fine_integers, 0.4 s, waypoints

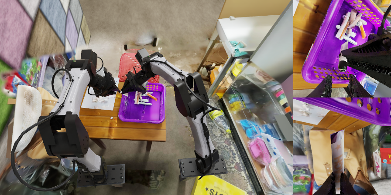R 352 109 139, -29 81 -51, -94 -34 0, 8. L 335 140 177, 15 -46 -87, 31 -82 48, 22. Camera -105 24 855, 50 -3 -87, -8 -100 -1
35194,10914,13920,-18994,13296,10835,752,33504,13995,17718,25979,4644,1002,2173

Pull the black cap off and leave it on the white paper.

35009,10822,13775,-19025,13381,10948,162,33898,13277,16462,25898,4762,1028,2096
